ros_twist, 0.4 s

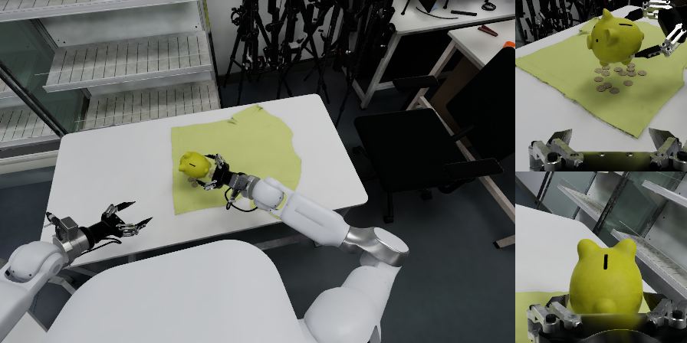R 590 -1 111, 68 67 -28, 71 -53 45, 87. L 477 209 100, 52 -67 -53, -79 -61 0, 88. Camera 58 -85 913, 50 -12 -86, -25 -97 -1

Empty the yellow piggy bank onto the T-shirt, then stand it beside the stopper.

right_twist: {linear: {x: -0.055, y: 0.138, z: 0.002}, angular: {x: 0.13, y: 0.21, z: 0.02}}
right_gripper: {position: 0.047}
left_twist: {linear: {x: -0.043, y: 0.134, z: 0.024}, angular: {x: -0.05, y: -0.03, z: 0.08}}
left_gripper: {position: 0.088}
